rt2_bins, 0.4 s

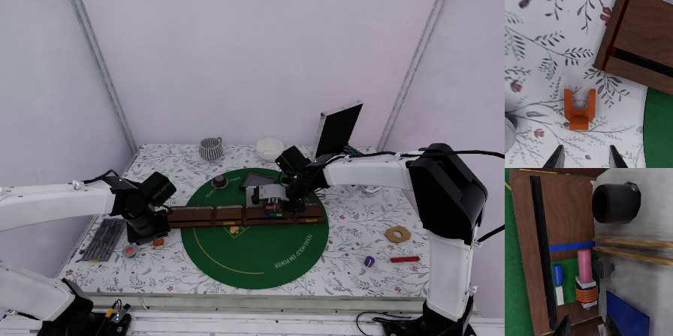R 350 -86 65, 36 27 -89, 93 2 38, 28. L 225 291 54, 25 7 -97, 38 -92 3, 34. Camera -167 -1 655, 76 2 -65, 2 -100 0

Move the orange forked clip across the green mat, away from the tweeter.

0 128 128 129 128 128 128 182 128 128 128 127 129 127 164
